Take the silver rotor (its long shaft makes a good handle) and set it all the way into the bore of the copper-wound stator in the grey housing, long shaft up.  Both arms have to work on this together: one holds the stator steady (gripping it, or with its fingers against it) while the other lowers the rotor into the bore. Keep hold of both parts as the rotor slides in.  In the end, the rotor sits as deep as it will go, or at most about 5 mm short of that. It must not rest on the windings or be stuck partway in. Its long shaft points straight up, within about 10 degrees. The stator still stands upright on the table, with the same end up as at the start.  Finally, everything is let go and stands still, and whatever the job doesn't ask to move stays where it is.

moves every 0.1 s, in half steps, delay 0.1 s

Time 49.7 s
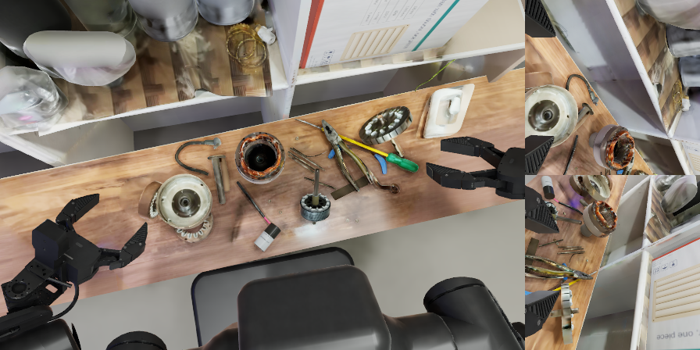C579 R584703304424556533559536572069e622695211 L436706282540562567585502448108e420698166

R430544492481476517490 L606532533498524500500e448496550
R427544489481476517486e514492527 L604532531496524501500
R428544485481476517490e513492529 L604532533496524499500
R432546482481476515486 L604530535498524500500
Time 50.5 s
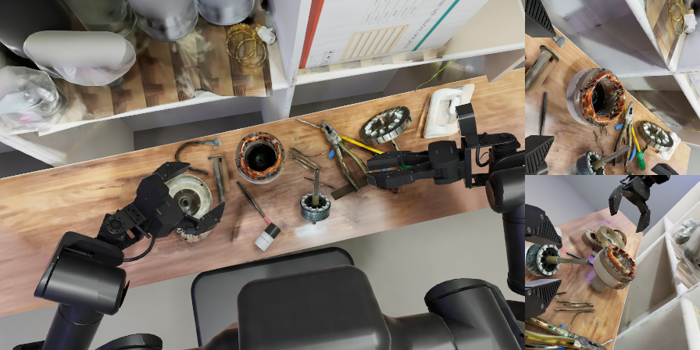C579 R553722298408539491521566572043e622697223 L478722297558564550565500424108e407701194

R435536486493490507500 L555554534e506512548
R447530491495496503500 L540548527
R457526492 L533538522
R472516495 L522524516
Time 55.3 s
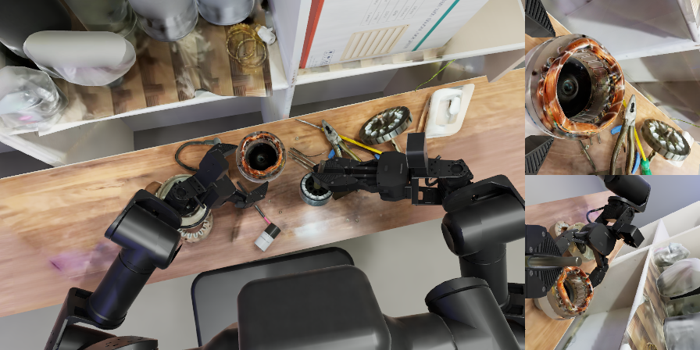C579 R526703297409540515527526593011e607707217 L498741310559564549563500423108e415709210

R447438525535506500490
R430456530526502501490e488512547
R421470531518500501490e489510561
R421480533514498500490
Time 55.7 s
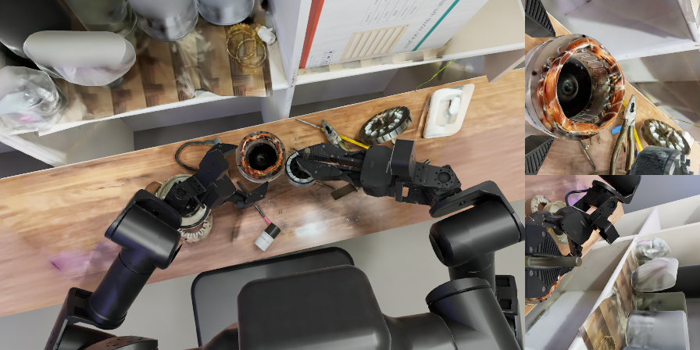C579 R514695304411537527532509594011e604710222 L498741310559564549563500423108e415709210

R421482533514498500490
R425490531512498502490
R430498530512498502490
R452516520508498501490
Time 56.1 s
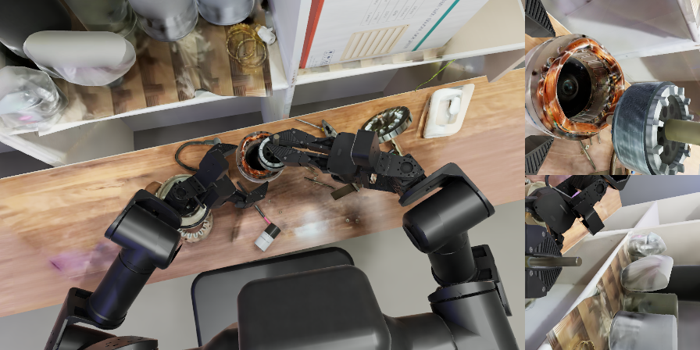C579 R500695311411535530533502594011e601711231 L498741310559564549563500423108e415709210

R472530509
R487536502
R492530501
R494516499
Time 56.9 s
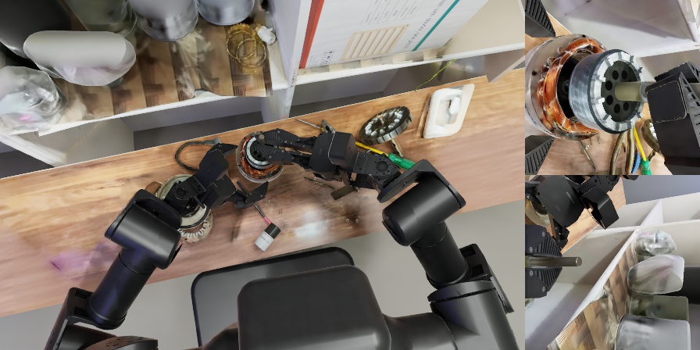C579 R497704312411535530532501595011e601711230 L498741310559564549563500423108e415709210

R498490500
R498492500
R500494500
R500494500
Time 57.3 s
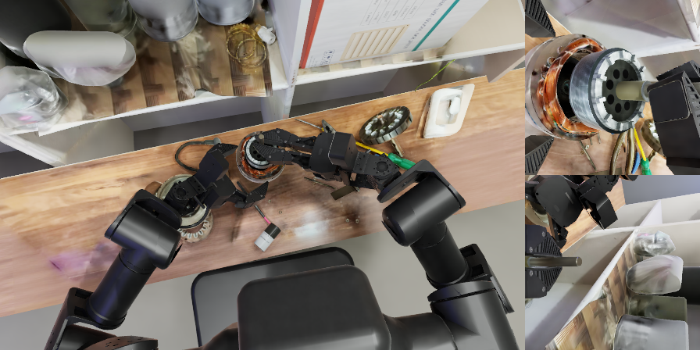C579 R496704312411535530532501595011e601711230 L498741310559564549563500423108e415709210

R500496500
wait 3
R500502502
R502506502
R502512502
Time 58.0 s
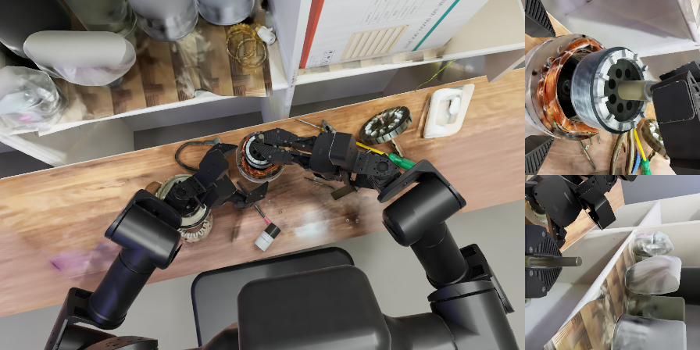C579 R496703312411534530532500595011e601711229 L498741310559564549563500423108e415709210

R502518502
R500520500
R498520498
R498522498
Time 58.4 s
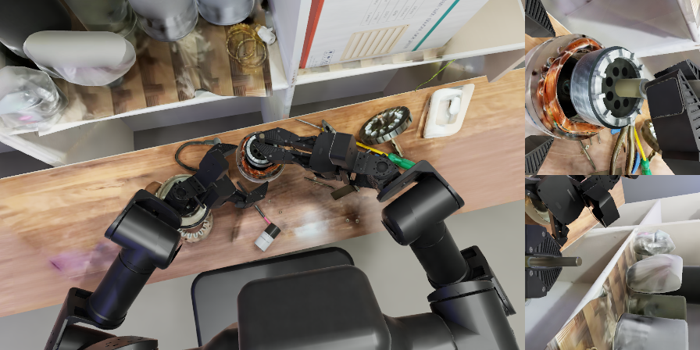C579 R497705313411534530532500595011e602711228 L498741310559564549563500423108e415709210

R500522498
R500522498
R498522498
R498524498
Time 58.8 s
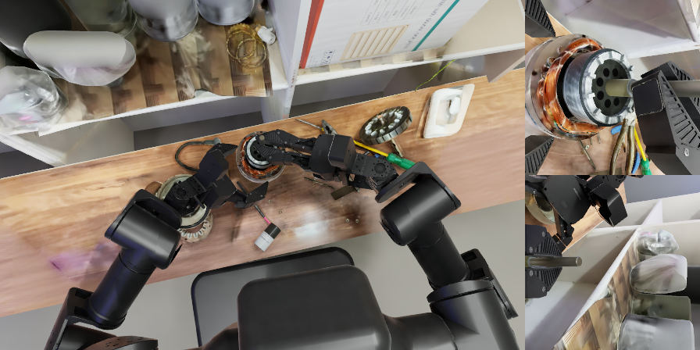C579 R497708313411534530532500595011e602710227 L498741310559564549563500423108e415709210

R499524496
R499522496
R498522498
R500522498
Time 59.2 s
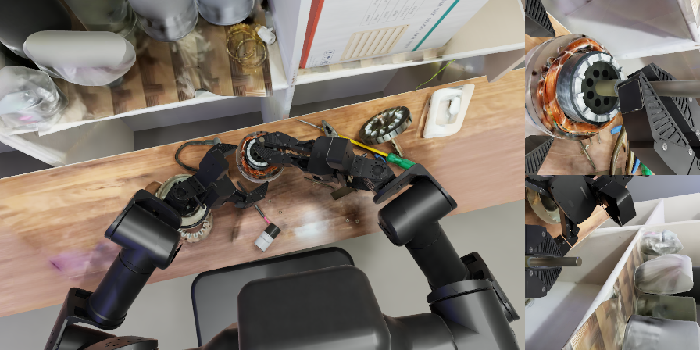C579 R496712313411534530532500595011e603710225 L498741310559564549563500423108e415709210

R500522498
R499522496
R499520496
R498518498
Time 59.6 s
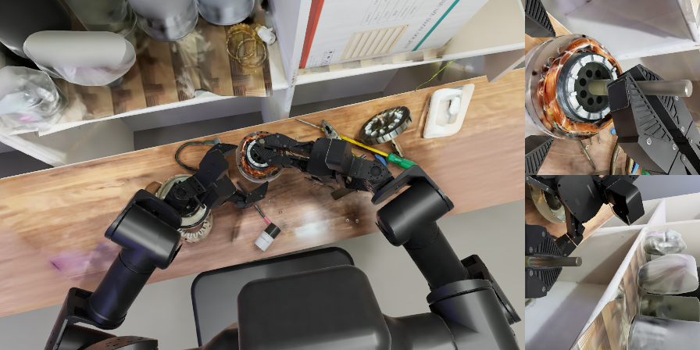C579 R497715313411534530532500595011e603710224 L498741310559564549563500423108e415709210

R498516498
R498512498
R499510496
R500508498
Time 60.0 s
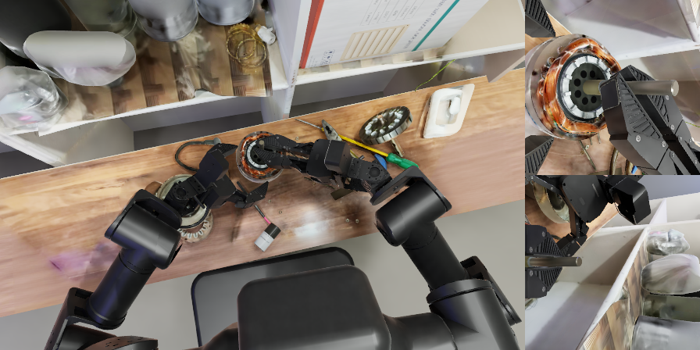C579 R497717313411534530532500595011e603710223 L498741310559564549563500423108e415709210

R500506498
R498506498
R498504498
R498504498
R500504498
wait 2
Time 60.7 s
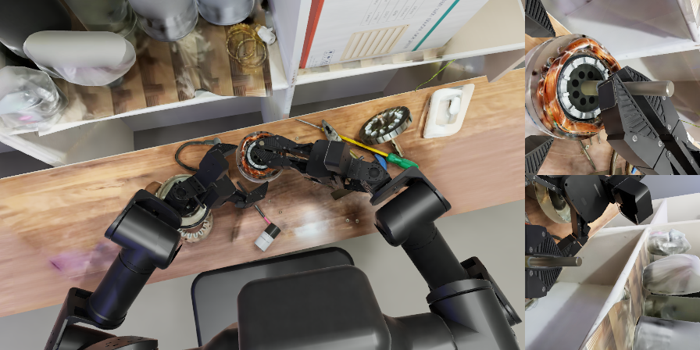C579 R497717313411534530532500595011e603710223 L498741310559564549563500423108e415709210

hold
R500502500500500500520 L500500500500500500514
R500500500500500500520
R500504500500502500517
R502506500498502500507
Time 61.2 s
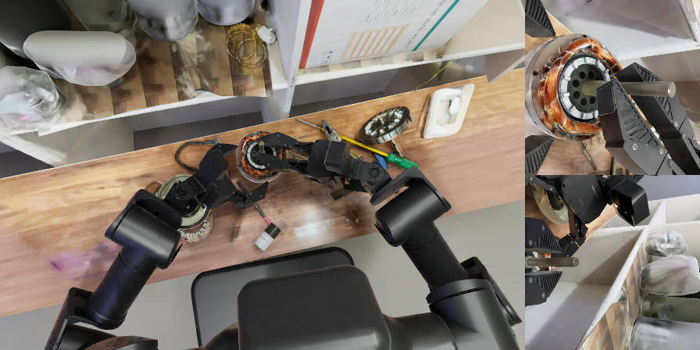C579 R496716313411533530532500595025e603710223 L497741310559564549564500423108e415709210

R500506498
R500504498
hold
hold
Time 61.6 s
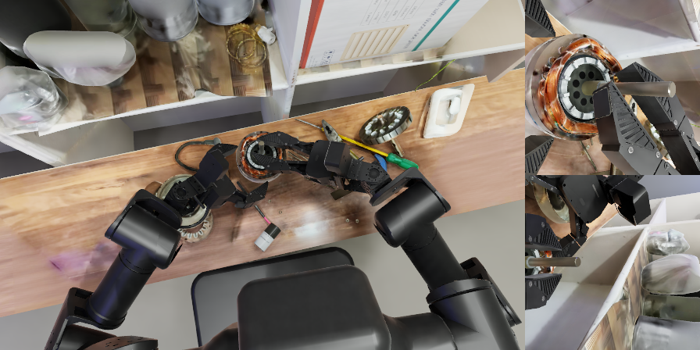C579 R496717313411534530532500595029e604710222 L497741310559564549564500423108e415709209

R509496497 L495492495
R515490497 L490486490
R534476492 L475470479
R549464486 L464458471
R560458484 L455448468
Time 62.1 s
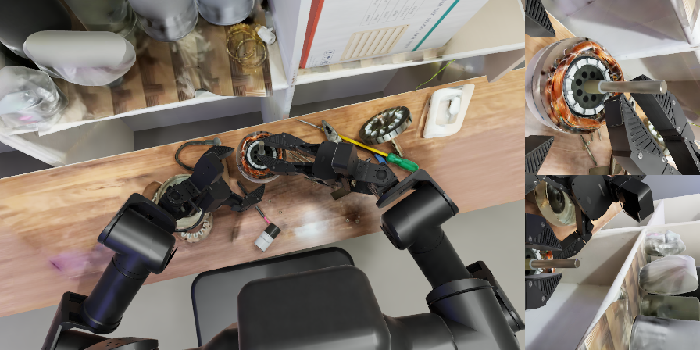C579 R502712310411533530532501595029e606708220 L494736306560564549563500423108e413707207

R562458483 L453446465
R553464487 L461454471
R545470490 L468462476
R530480493 L478476484
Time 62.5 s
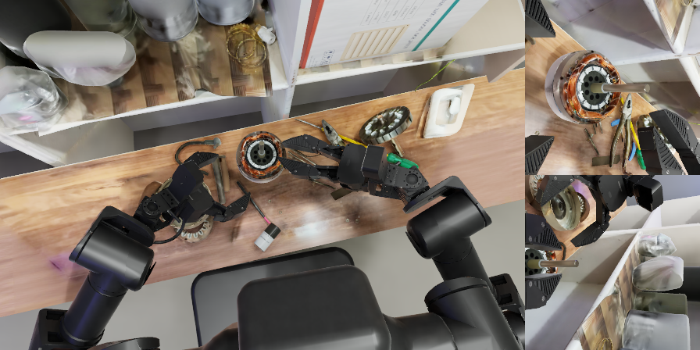C579 R511706307411533530532501595029e610706215 L487727301560564549564500423108e409704202

R521488498 L485484491
R510496500 L493494495
R506500501 L497498495
hold
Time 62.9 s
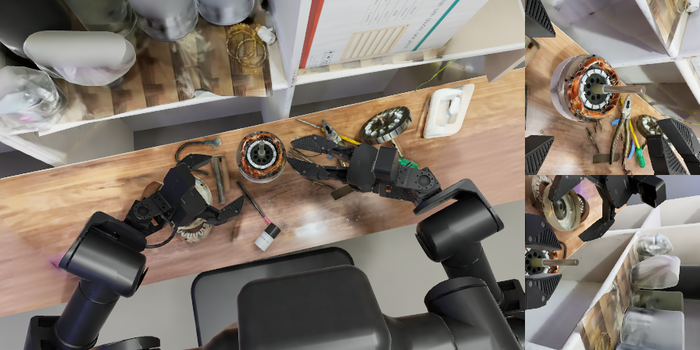C579 R514703307411533530532501595029e611705214 L484725299559564549564500423108e407703200

hold
hold
hold
hold
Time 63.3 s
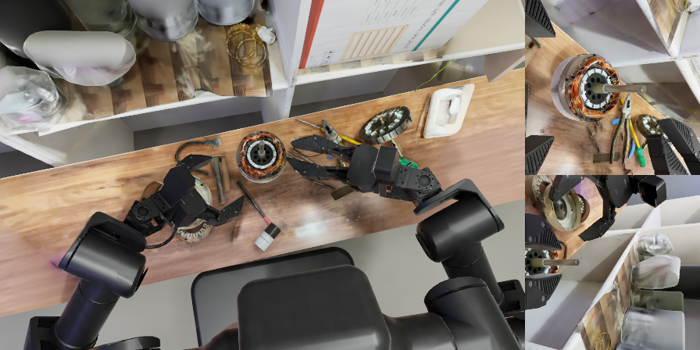C579 R514704307411534530532500595029e611705214 L484725299559564549564500423108e407703200

hold
hold
hold
hold
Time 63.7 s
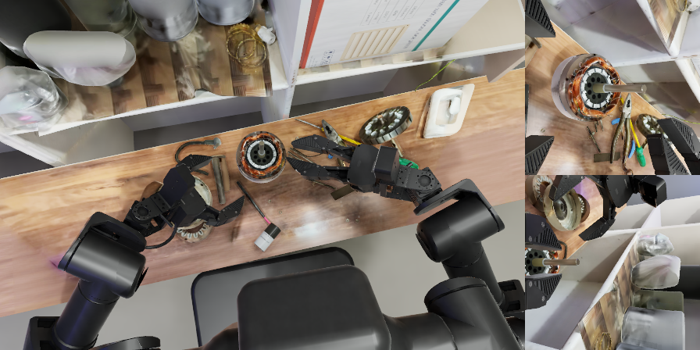C579 R514704307411534530532500595029e611705214 L484725299559564549564500423108e407703200

hold
hold
hold
hold
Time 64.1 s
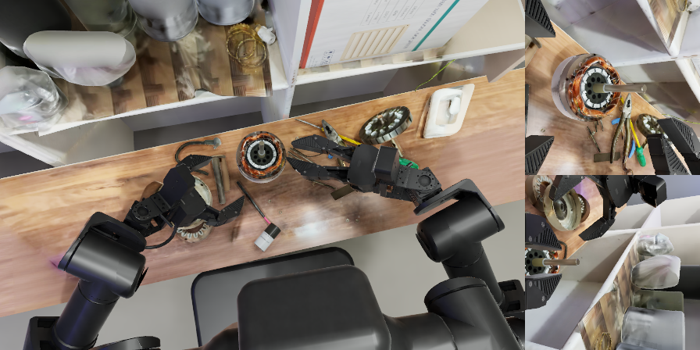C579 R514704307411534530532500595029e611705214 L484725299559564549564500423108e407703200

done
